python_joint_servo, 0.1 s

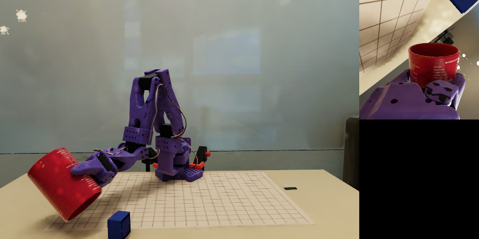R joints 35 17 58 -61 49, 233 -157 52, 79 -56 -25, 56 50 66, 67. Camera 659 58 216, -99 -8 -12, -8 100 -1
arm.servo_j([0.607, 0.300, 1.006, -1.058, 0.851])
arm.gripper.move(0.067)

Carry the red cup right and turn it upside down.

arm.servo_j([0.707, 0.234, 1.127, -1.169, 1.133])
arm.gripper.move(0.027)
